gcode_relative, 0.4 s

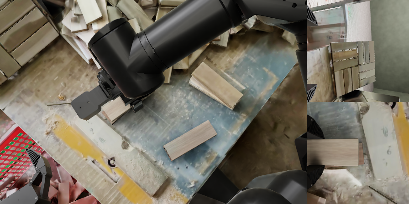R 418 -83 55, 1 0 -100, 99 -12 1, 47. L 473 221 175, 95 -17 -25, -17 -99 0, 94. Camera 221 12 825, 18 -17 -97, -69 -73 0

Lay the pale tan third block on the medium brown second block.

T1 G91 G1 X-49.9 Y2.4 Z1.3 A1.1 B-0.1 C2.9 S2.8
